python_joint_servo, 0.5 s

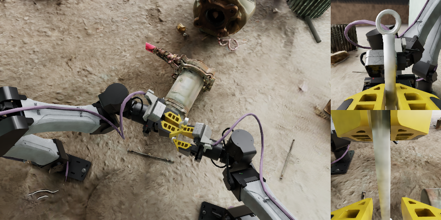R joints 29 65 19 29 -54 -14, 181 -53 168, 9 98 -17, 100 -9 0, 28. L joints -44 86 33 61 50 -7, 181 -43 247, -8 -99 10, -100 8 0, 9. Camera 0 -13 747, 40 4 -91, 30 -95 9
right.servo_j([0.514, 1.130, 0.326, 0.512, -0.944, -0.240])
right.gripper.move(0.028)
left.servo_j([-0.768, 1.500, 0.585, 1.065, 0.881, -0.116])
left.gripper.move(0.009)

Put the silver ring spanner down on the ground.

right.gripper.move(0.000)
left.servo_j([-0.766, 1.502, 0.586, 1.065, 0.888, -0.117])
left.gripper.move(0.000)
